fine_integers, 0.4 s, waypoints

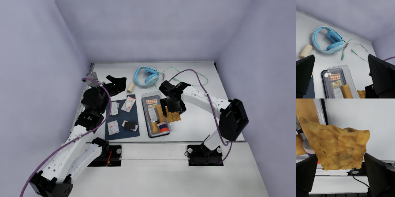R 207 -118 107, 11 -3 -99, 19 -98 5, 86. L 304 200 320, 98 -17 -1, -13 -77 62, 96. Camera -114 37 846, 51 0 -86, 0 -100 0
20750,-11759,10740,30860,2989,1721,8577,30394,19987,32038,18352,4673,17150,9600

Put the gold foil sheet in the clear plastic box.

23562,-1645,10560,30058,3225,2063,7310,30393,19971,32067,18342,4663,17152,9600
